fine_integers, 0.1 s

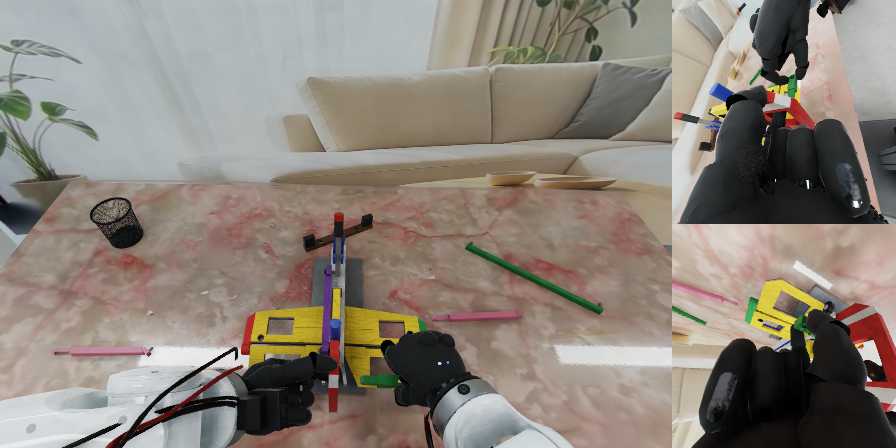R 299 -108 130, 1 51 -86, -100 9 4, 13, tips 6 -144 184, 13 -156 179, -26 -133 97, -14 -131 88, 7 -125 77. L 290 -10 190, 34 -94 2, 2 -2 -100, 26, tips -43 131 192, -34 153 185, -41 124 94, -31 126 85, -12 122 85. Camera 96 -12 689, 68 -1 -73, 0 -100 1
29857,-10784,13035,-18265,20223,5461,1300,628,-14450,18449,1305,-15571,17903,-2613,-13316,9663,-1357,-13058,8784,735,-12499,7695,29033,-1009,18958,-3441,20056,-20461,2635,-4288,13125,19229,-3435,15252,18477,-4071,12370,9358,-3060,12566,8522,-1198,12245,8472

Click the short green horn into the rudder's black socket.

30420,-10277,12365,-18211,20308,5313,0,615,-14442,18461,1296,-15593,17919,-2613,-13316,9663,-1366,-13067,8777,734,-12500,7694,29033,-1010,18959,-3442,20064,-20466,1272,-4312,13158,19210,-3454,15288,18494,-4072,12371,9358,-3066,12577,8515,-1200,12250,8466
